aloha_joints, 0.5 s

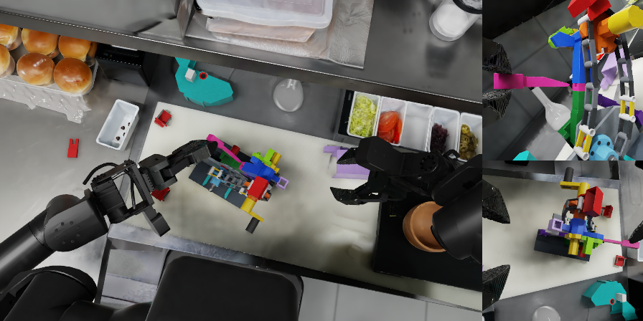R joints -61 -76 58 -133 -41 50 51, 365 -170 282, 5 52 -85, 100 -8 1, 55. L joints 32 53 -1 -136 -87 -13 -8, 384 116 250, 71 -63 -30, 20 60 -77, 19. Camera 153 -9 1110, 23 6 -97, 23 -97 0
[0.554, 0.922, -0.012, -2.379, -1.514, -0.219, -0.145, 0.21, -1.066, -1.318, 1.020, -2.324, -0.723, 0.870, 0.894, 0.58]

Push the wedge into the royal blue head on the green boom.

[0.547, 0.904, -0.048, -2.378, -1.552, -0.215, -0.153, 0.07, -1.066, -1.318, 1.020, -2.324, -0.723, 0.870, 0.894, 0.60]
